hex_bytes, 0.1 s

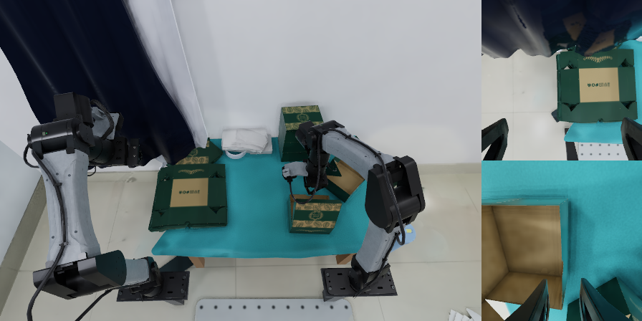R 216 804 414, -1 98 -17, 4 17 98, 30. L -332 585 402, 1 89 45, 100 -2 2, 98. Camera 903, -2 84 55, 100 2 0

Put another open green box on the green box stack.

7FA7FC858800800800B3A800800800800800800000
